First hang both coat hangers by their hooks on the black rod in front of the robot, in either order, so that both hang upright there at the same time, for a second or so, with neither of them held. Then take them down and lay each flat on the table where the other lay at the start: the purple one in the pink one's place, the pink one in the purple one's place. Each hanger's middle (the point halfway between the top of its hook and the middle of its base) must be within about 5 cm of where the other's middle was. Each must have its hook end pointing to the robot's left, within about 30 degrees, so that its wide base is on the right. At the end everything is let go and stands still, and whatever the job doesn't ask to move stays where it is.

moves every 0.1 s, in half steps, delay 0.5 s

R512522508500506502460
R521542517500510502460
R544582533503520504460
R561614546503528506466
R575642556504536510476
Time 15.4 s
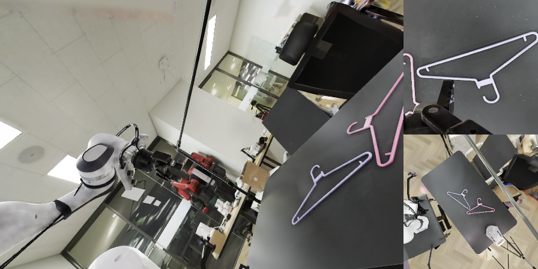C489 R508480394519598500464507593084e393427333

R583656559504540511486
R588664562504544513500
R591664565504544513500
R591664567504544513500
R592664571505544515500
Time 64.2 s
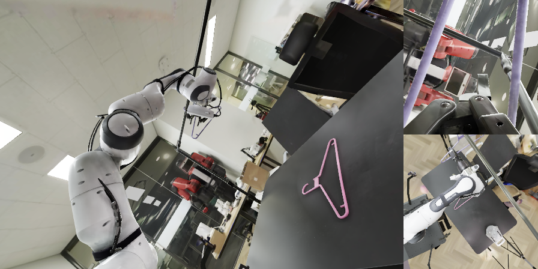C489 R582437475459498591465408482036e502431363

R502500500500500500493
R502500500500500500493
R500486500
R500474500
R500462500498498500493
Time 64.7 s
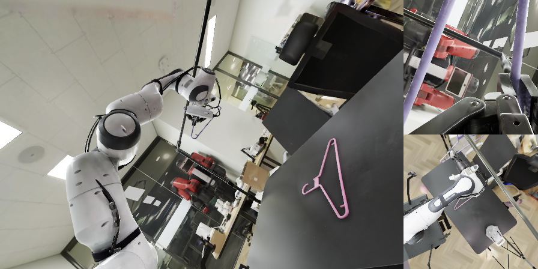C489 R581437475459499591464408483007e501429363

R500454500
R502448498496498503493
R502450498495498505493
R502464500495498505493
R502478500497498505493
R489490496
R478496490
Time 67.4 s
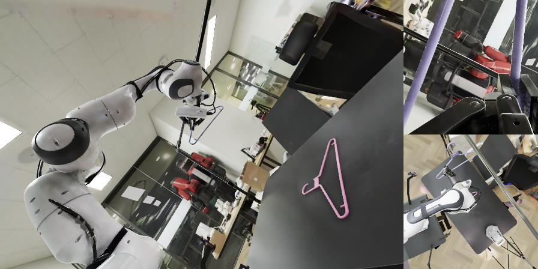C489 R567448450463523590456410504006e480414356

R568640399458494479493
R570640400458494481493
R570642402458494481493
R572644402458494481493
R572646402456494481493
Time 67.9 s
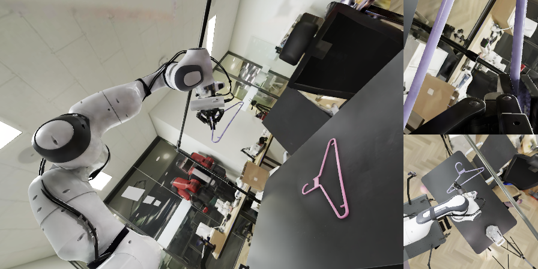C489 R575475429465549580446420526006e484416354

R570646400456494481493
R570648400456494481493
R568648399456494481493
R565650397456494481493
R565650397456494481493
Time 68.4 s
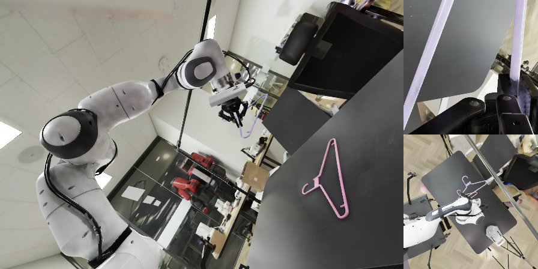C489 R586504406473574562436439546006e490420352

R565650397454494480493
R567650397454494480493
R566650399454494482493
R568650399454496482493
R565650407458498483493
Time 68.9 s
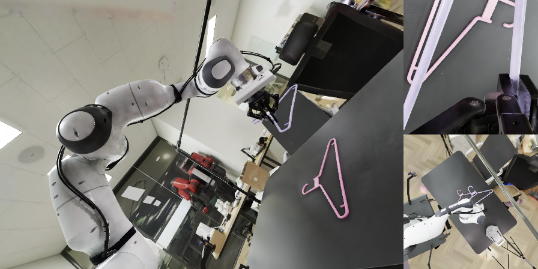C489 R595529388482589542430458558006e496425352

R560652416461500485493
R550646440470500489493
R542642462476500492493
R538622483483500495493
R535606494487500496493
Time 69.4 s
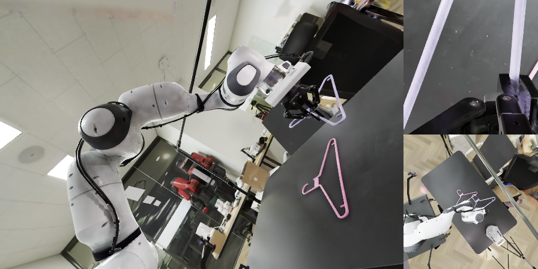C489 R605556368494598517425484564006e505433353

R535570500489500498493
R533540500491500497493
R533520500491500497493
R529508501492500499493
R525508502492500499493
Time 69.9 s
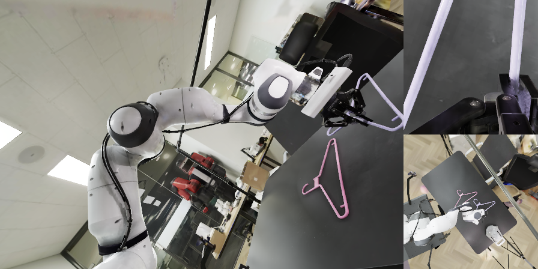C489 R608581357499600504425497566006e513445355

R520510500492500499493
R517512503494500501493
R511510502
R506506499
hold
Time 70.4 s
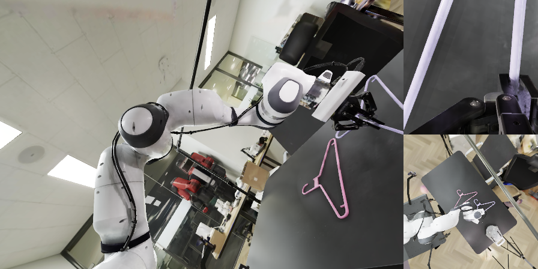C489 R610586357500600503425498566006e516450356

R499498496
R498496498
R496496501
R496496501
R496498501
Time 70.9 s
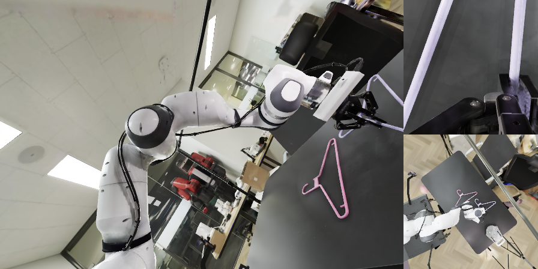C489 R613588358501600500425501566006e517452357

R496498501
R496498501
R496498501
R496498501
R496510503
R496522503
R497532505
R499542504502502500493
R503536506
R509526505
R515514503503502493493
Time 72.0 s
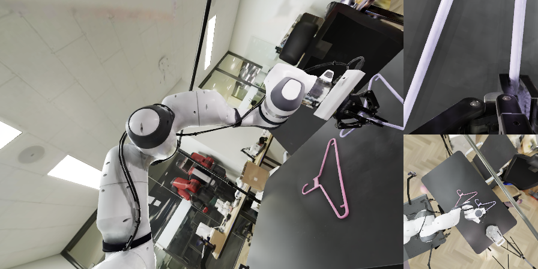C489 R613588357500600499425500566007e518453357

R517508505503502493493
R517508505503500493493
R513508504
R509508503502500498531
R504506501500500498531
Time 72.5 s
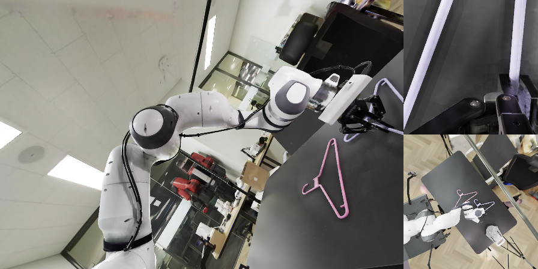C489 R610592357498600499425499566007e518455357

R502504502500500500530
R500500502500500500521
R500500502500500500511
hold
hold
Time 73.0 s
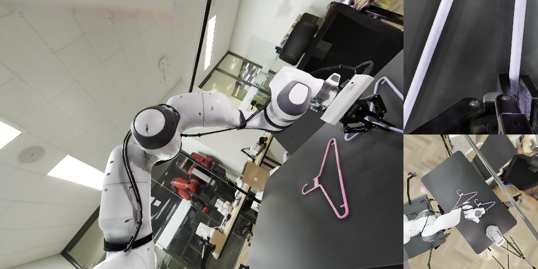C489 R613593357501600500425500566017e519456356

hold
R498482500
R498466500
R496434501
R494404501
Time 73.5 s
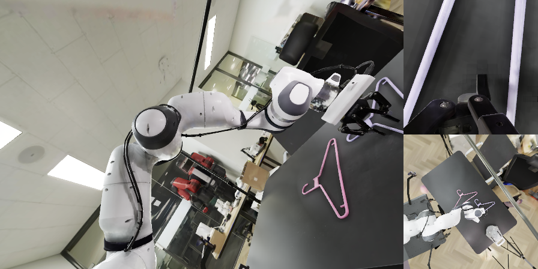C489 R613594358501600500425500566038e519456356

R488380500
R478368500
R469382499499500506500
R465402498499500506500
R463438498499500506500
R463466496499500506500
R465484496499500506500
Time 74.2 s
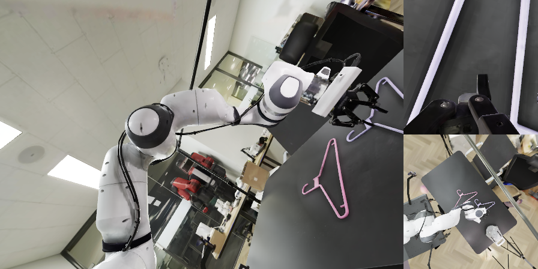C489 R617583358503600501425502566037e517452356

R467492498499500506500
R471490497499500506500
R473488497
R477486498
R483486497
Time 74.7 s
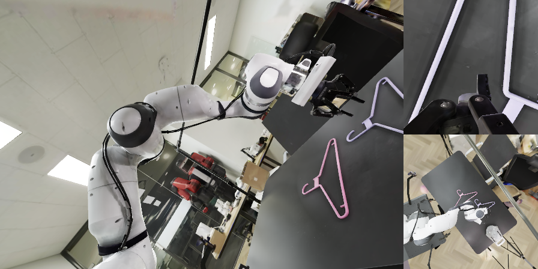C489 R617570358503600501425502566037e512443356

R489490498
R495496497
hold
R502504498
R504506497
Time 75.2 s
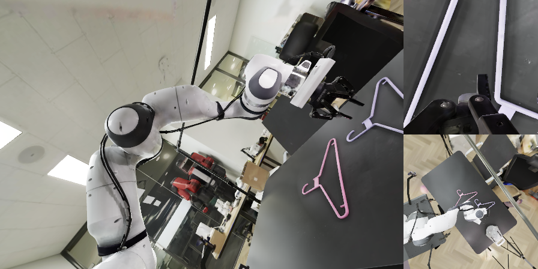C489 R614569358501600501425500566037e512442356

R506504497
R506504499
R506504499
R506504499
R506504499
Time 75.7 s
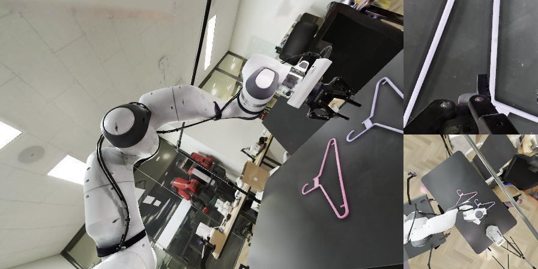C489 R612568358500600501425499566037e511441356

R506504499
R506504499
R506504501
R506504501
R506504501
R506502501
R504502501
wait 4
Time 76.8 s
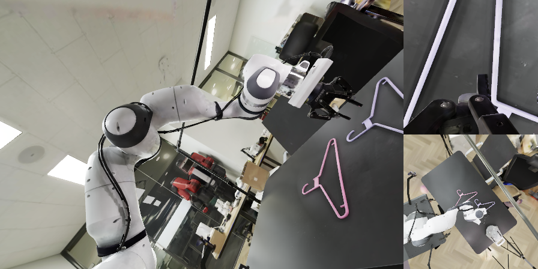C489 R613569358500600500425500566037e511441356

done
